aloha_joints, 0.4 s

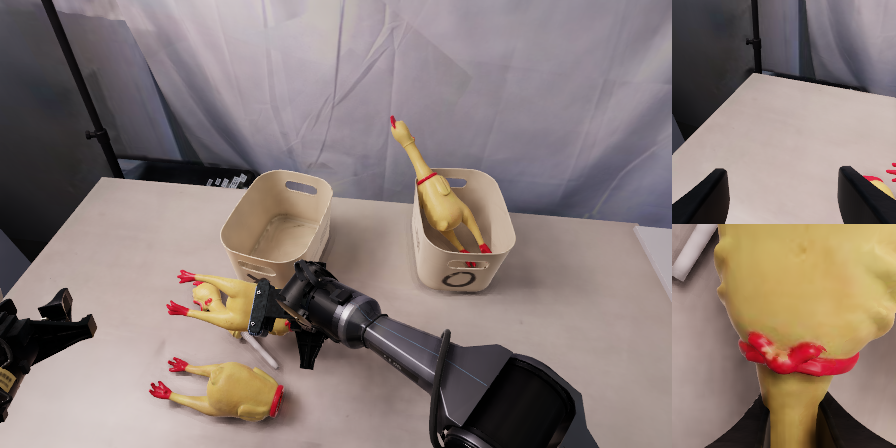R joints 52 122 -95 -17 53 -30, 329 54 104, 36 5 -93, 93 0 36, 19. L joints 14 31 -29 13 28 -14, 202 379 290, 86 37 -37, 38 -92 -3, 58. Camera -21 -25 727, 68 8 -73, 12 -99 0
[0.240, 0.533, -0.498, 0.225, 0.483, -0.240, 0.58, 0.912, 2.135, -1.653, -0.290, 0.928, -0.522, 0.19]

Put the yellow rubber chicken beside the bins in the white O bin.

[0.240, 0.533, -0.498, 0.224, 0.483, -0.240, 0.58, 0.932, 2.080, -1.677, -0.369, 0.969, -0.515, 0.00]
